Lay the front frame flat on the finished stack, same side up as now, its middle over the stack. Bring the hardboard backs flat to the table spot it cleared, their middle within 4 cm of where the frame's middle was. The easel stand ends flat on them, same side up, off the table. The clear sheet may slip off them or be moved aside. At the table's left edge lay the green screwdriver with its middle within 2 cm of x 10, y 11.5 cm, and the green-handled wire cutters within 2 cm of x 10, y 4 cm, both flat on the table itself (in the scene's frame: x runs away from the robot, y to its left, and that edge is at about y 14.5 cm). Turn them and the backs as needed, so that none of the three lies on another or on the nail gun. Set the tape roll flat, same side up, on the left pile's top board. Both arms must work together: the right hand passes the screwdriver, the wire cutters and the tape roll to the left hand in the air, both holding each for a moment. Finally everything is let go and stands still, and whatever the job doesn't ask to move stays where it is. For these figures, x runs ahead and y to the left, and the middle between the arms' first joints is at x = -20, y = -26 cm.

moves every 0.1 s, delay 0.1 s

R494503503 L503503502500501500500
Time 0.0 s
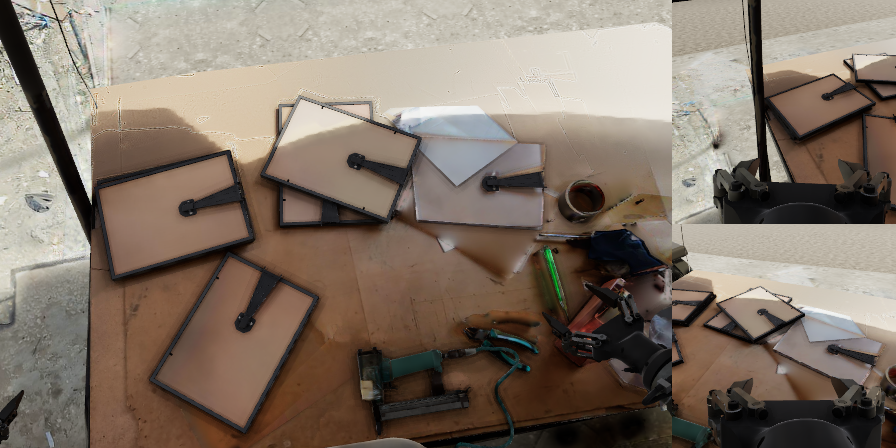C568 R589738318456557569585502552090e608705175 L370736284520558579597500475089e392704147

R487507506498500500500 L505506504500502499500
R470515512495499501500e517481513 L512512510499505498500e487481505
R458519518494498501500e525476522 L515517514499506498500e482477509
R446528517492497500493 L519525514498507497494
R441530518491497500493 L521526515498508496494
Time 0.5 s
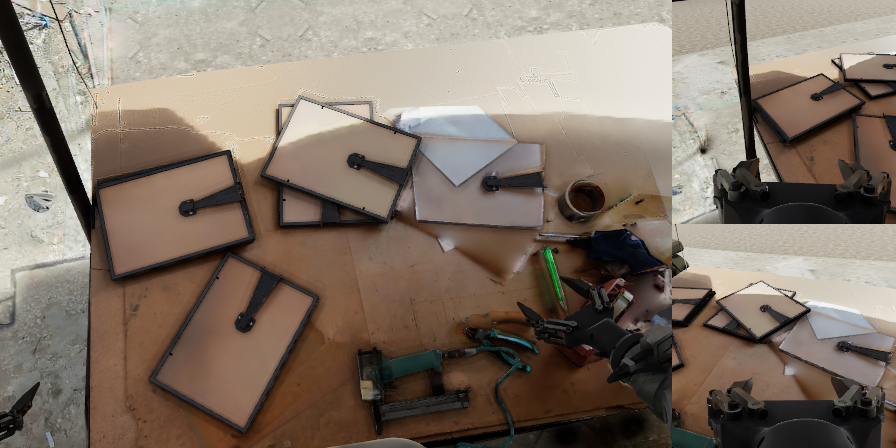C568 R578744323457561567586505550089e615700182 L375741289527558577595498468089e386699150

R435528516492497501493e535489552 L523525516498508496493
R434526515492497500500e536482562 L522524517498508497500e476488523
R433530507490496499495 L523524516498508497495e475487525
R432529505490496500500 L523526514496507497500
R431526501491496500495 L523526514496506497500
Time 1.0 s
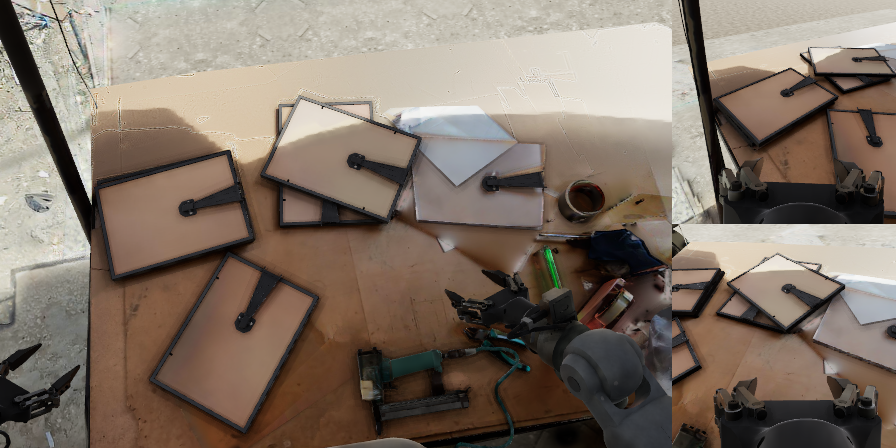C568 R550759331458571557587513548080e628695210 L387753298541558571589492455080e375695161

R431525498491496499500e514478597 L524525515497507497500
R431524491491496498495e504477603 L525524514496507498495
R431526485490496497500 L525523514496506498495
R430525478490496498495 L526522513496505498494
R431522477491497498500 L525522513495505499500
